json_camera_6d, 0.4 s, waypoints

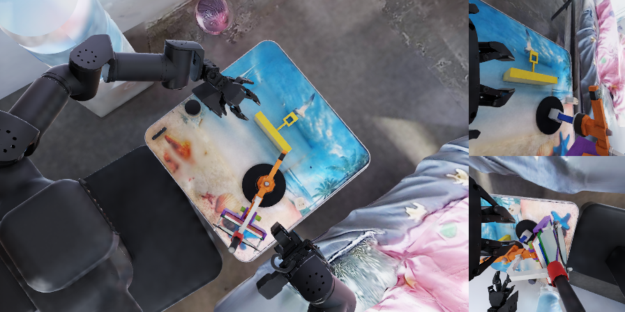R 127 210 1241, -22 -30 93, -67 -64 -37, 31. L 52 -146 1416, 63 47 62, -65 75 10, 52. Camera 1497, 0 -12 -99
{"right": {"position": [0.127, 0.210, 1.241], "rotation": [-0.705, 0.706, 0.057, -0.673, -0.643, -0.366], "gripper": 0.031}, "left": {"position": [0.052, -0.146, 1.416], "rotation": [0.418, 0.468, -0.779, -0.655, 0.750, 0.099], "gripper": 0.052}}

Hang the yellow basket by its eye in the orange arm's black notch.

{"right": {"position": [0.127, 0.210, 1.241], "rotation": [-0.706, 0.706, 0.056, -0.672, -0.644, -0.366], "gripper": 0.032}, "left": {"position": [0.053, -0.153, 1.423], "rotation": [0.440, 0.467, -0.767, -0.645, 0.759, 0.092], "gripper": 0.052}}
